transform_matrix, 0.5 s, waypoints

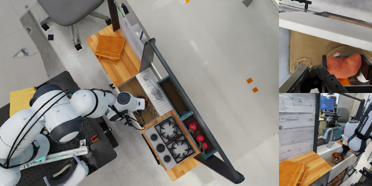R 571 -86 -13, 7 -21 -98, -24 94 -22, 53. Camera 563 -121 1308, 7 9 -99, 87 -49 1
matrix: -0.968 -0.242 0.066 0.571 -0.251 0.945 -0.210 -0.086 -0.011 -0.220 -0.976 -0.013; gripper: 0.053

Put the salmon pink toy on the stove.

matrix: -0.968 -0.242 0.064 0.568 -0.250 0.946 -0.209 -0.122 -0.010 -0.218 -0.976 0.071; gripper: 0.014
